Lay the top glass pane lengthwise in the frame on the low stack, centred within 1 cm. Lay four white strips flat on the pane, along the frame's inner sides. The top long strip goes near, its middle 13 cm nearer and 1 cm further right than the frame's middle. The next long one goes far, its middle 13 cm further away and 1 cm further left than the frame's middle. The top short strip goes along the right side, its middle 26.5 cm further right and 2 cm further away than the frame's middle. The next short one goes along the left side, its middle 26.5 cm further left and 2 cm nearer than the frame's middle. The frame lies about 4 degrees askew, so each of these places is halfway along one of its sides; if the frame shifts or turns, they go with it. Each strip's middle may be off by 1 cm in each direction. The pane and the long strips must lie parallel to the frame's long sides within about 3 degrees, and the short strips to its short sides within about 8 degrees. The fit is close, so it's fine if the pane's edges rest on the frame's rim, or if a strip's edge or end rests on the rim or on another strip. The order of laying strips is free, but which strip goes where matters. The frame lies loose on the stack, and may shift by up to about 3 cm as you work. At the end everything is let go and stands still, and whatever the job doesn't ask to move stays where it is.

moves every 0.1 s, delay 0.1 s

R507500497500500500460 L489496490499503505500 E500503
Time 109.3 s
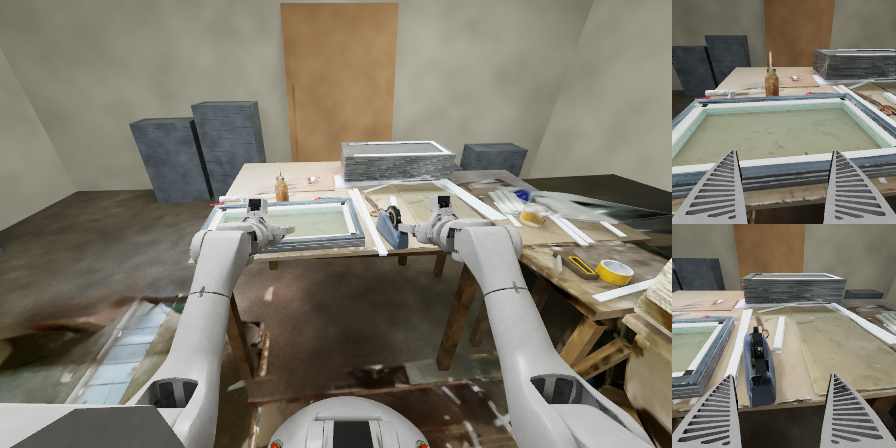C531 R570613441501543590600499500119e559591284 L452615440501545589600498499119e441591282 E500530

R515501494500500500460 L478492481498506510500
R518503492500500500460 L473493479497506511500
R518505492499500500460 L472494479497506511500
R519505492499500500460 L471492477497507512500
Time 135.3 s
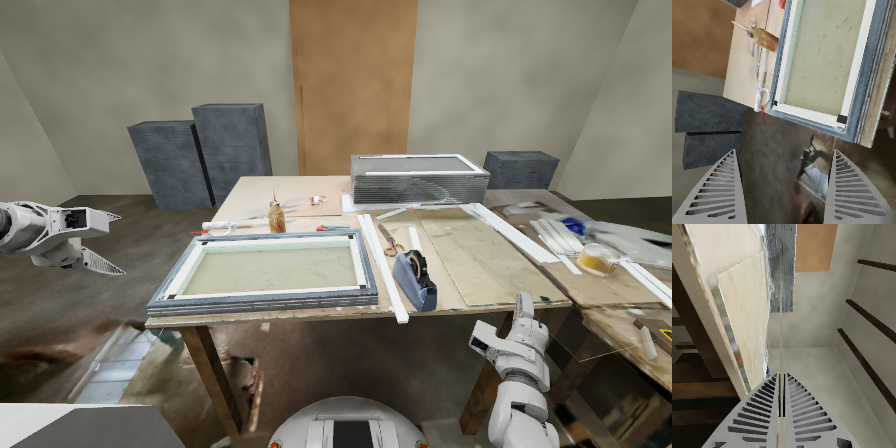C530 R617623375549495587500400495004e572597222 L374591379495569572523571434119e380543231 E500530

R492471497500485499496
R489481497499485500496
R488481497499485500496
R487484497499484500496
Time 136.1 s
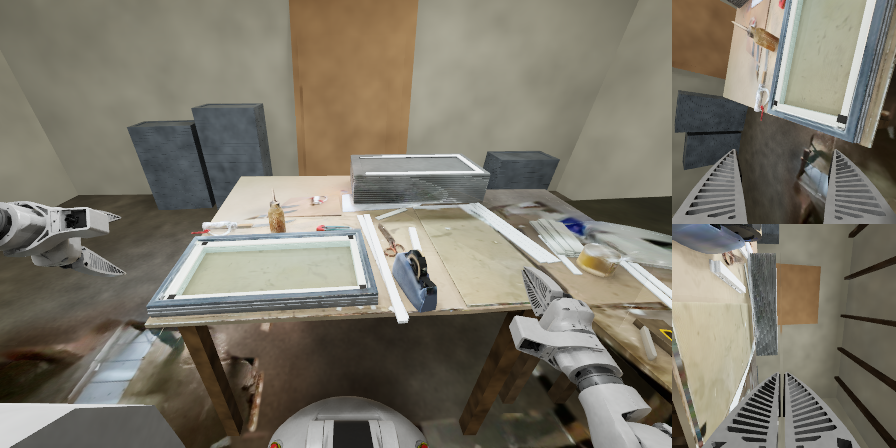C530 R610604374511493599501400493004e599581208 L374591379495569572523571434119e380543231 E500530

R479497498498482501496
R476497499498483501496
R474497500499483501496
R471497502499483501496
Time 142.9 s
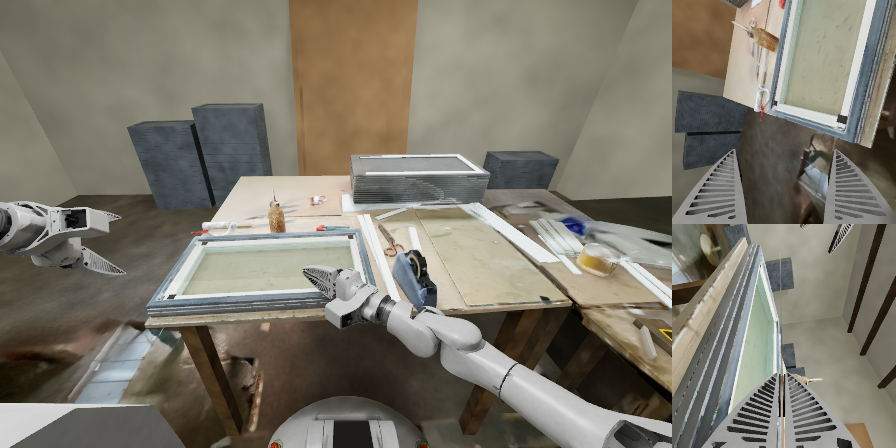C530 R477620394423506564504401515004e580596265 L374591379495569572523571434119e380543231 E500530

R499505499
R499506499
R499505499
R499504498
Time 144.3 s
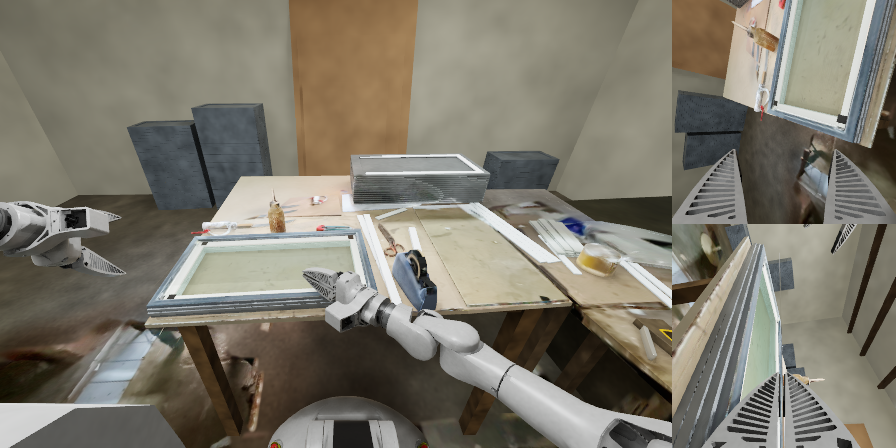C530 R476622394423506563504401514004e579596266 L374591379495569572523571434119e380543231 E500530

R500493500499500499540
R503491502500501500540
R505493503500501500540
R505494503499501499540
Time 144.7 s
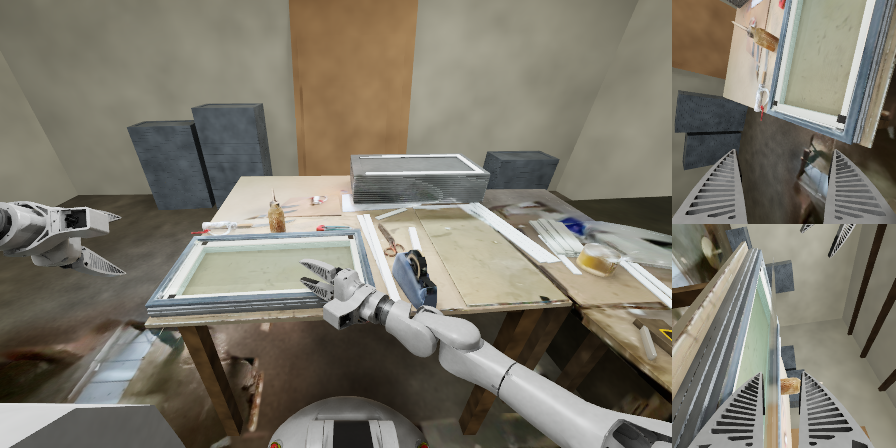C530 R475619393422506562504401515056e580596265 L374591379495569572523571434119e380543231 E500530

R505493504500501499540
R505492504500502500540
R506493504500502500527
R506495503499501499512 Le499494498
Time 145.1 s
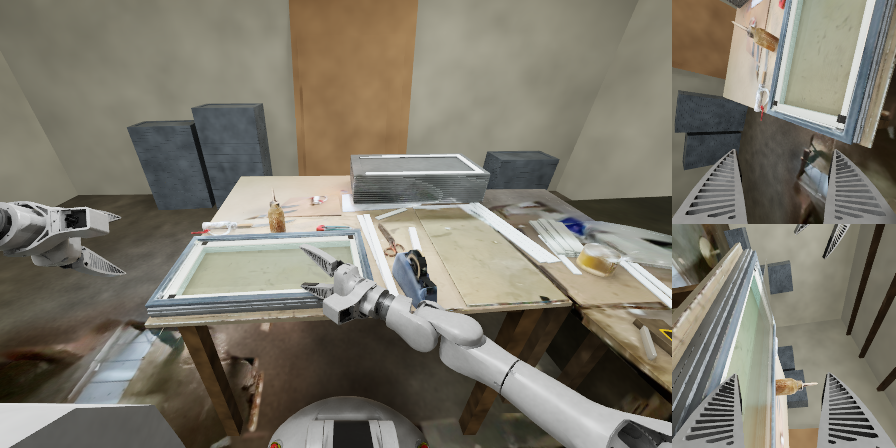C530 R475615393422506562504401514113e580596265 L374591379495569572523571434119e380542231 E500530

R506495504 Le499494498
R508496499
R510499493
R511504490
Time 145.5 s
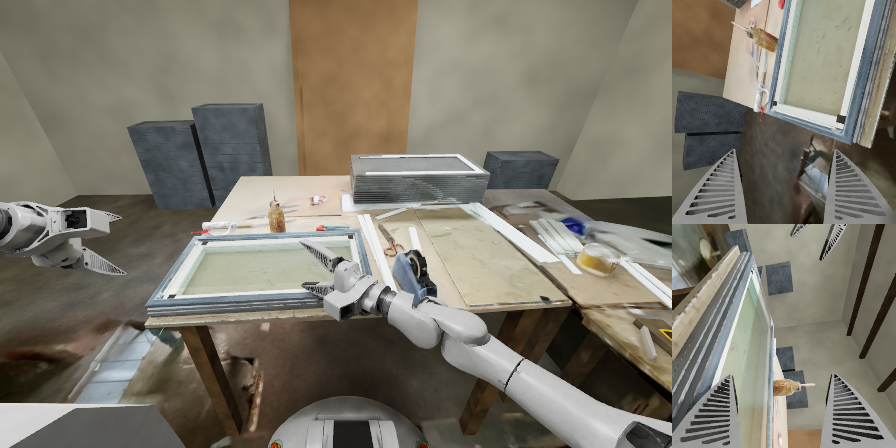C530 R475613391422506562504401515120e582596264 L375591379495569572523571434119e379541231 E500530

R511504490
R512503491
R512502491
R512503491
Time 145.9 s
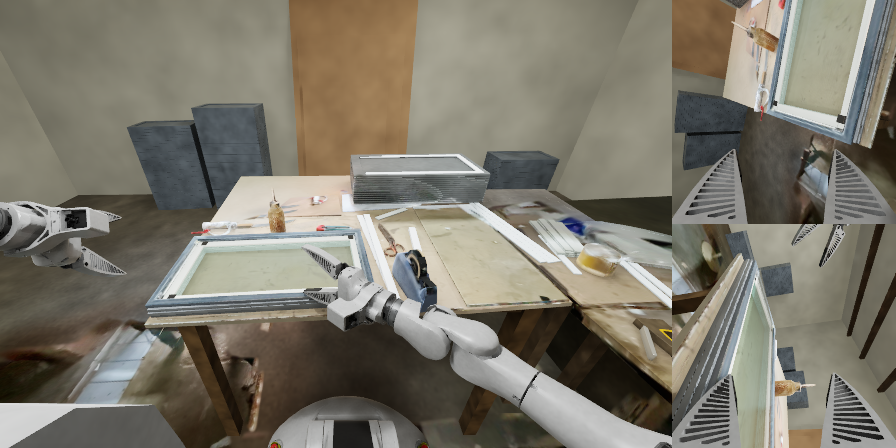C530 R477613386422506562504401515120e585596259 L375591379495569572523571434119e379541231 E500530

R512505490
R512505489
R512504489
R511500489 L502501499498506505500
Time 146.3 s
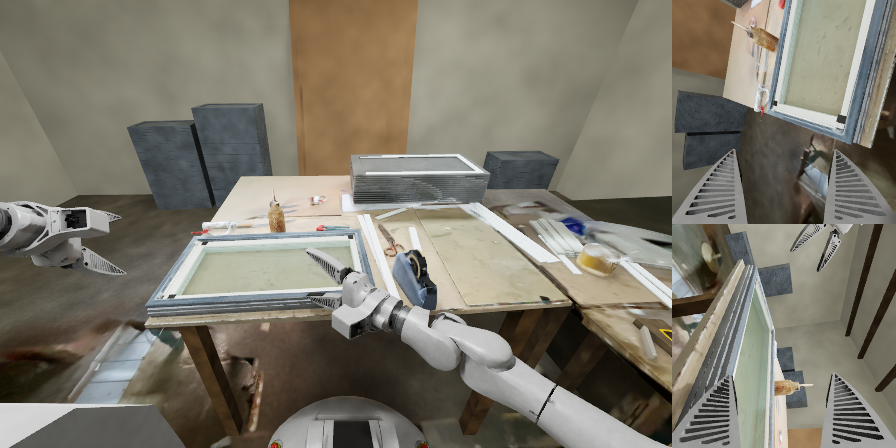C530 R480612380422506562504401514120e589596254 L374591379495569572523571434119e379541231 E500530

R511496489 L505503500496511510500
R513493490500503495500 L508505499495514512500
R515493492500504493500 L508505499495514512500
R517493495502505489500 L507505499495514513500e497482507
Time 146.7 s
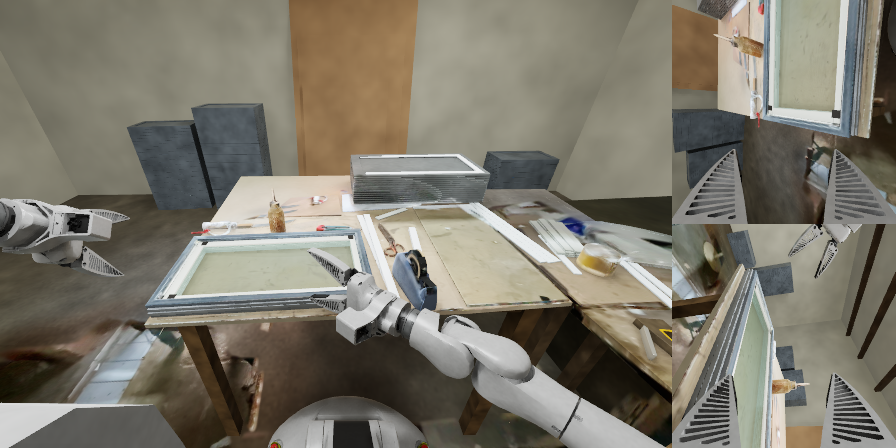C530 R483608375423508563502401514120e593594249 L376592379496571570505570429119e379537232 E500530

R518496497502506485500 L507505499495514513500e497482508
R520497500503507482500 L508507499494514513500
R522497501503508481500 L508506499495514512500
R523497502502508481500 L508505499495515512500
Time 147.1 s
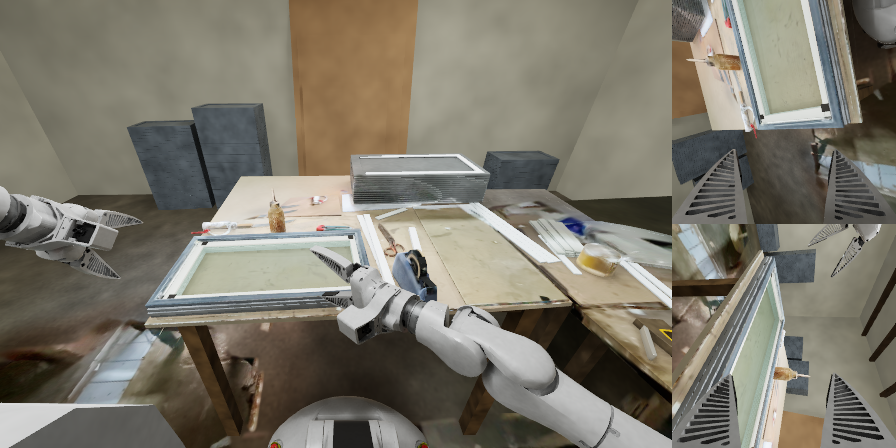C530 R488605374431521569481402511120e597592245 L379594378496575566479564426119e378531235 E500530

R521496500502507481500 L507505499495515512500
R520496500501505481500 L507505500495515512500
R521494501500505481500 L507505499495515512500
R522494502500504480500 L507504500495515512500
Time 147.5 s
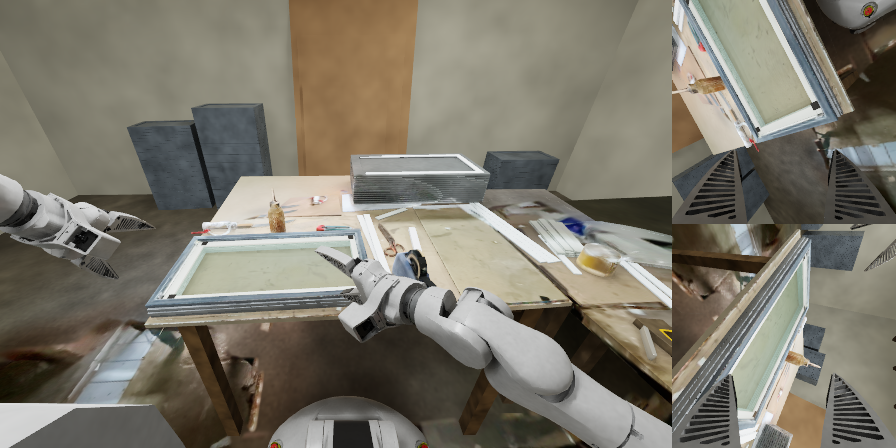C530 R495605373444537574456411512120e599591247 L381595378497579562455554429119e377526240 E500530

R521493502500504480500 L507504500496516511500
R520493502499503480500 L507504500496516511500e501494514
R519492501497502481500 L507505499495516511500e501495515
R521492502497501481500 L506499502496516511500
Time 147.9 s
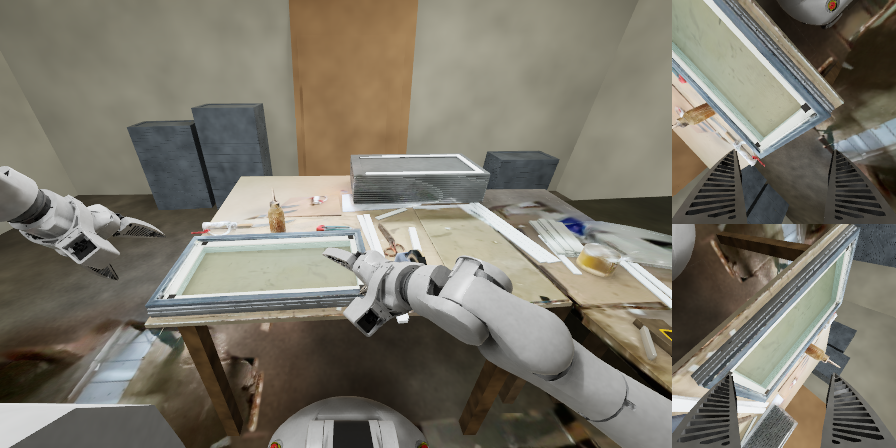C530 R503604372460553575434427516120e599590257 L384598378498582557433541438119e378522245 E500530

R520493502496500481500 L505498502497515511500
R522495502495499482500 L506502500496516510500
R529487515499504487500e554391594 L504502500497510506500
R541484520498506483500e537369595 L503501500498510507500
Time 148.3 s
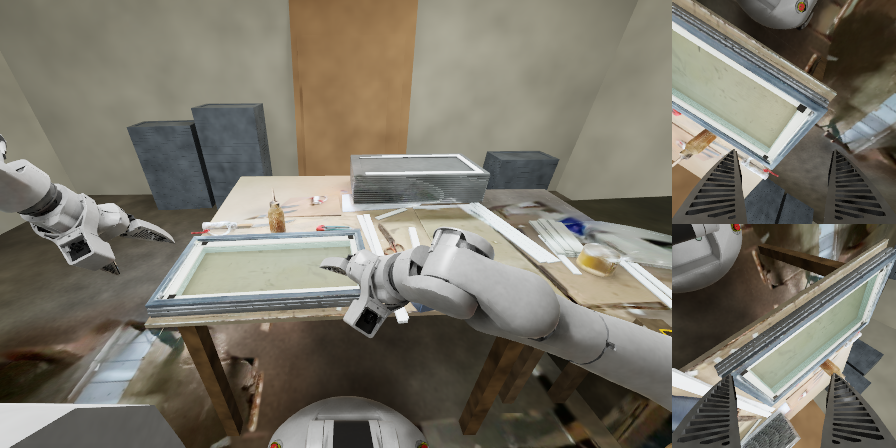C530 R503607367467566568419443517120e605578278 L386598378499584554418529452119e379518251 E500530

R550484521495505480500e522361586 L505504499497513509500e501501512
R559484522493504475500e511364573 L507505499496516510500
R565483523491503473500e504378555 L506488509499517510500
R564481523490502473500e498395540 L507479513501517509500
